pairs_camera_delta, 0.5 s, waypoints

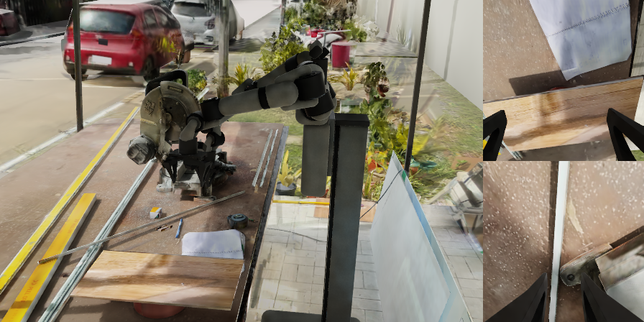R -141 87 1956, -11 96 27, -76 -26 60, 30. L -164 61 1517, -3 96 26, 96 10 -27, 89. Camera 853, 0 -94 -34

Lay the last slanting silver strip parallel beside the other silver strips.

R: position x=-83 y=+69 z=-71 rotation rx=-3.1 ry=+4.7 rz=+2.4 grip=+1 | L: position x=+0 y=+0 z=+0 rotation rx=+0.0 ry=-0.2 rz=+0.0 grip=+1
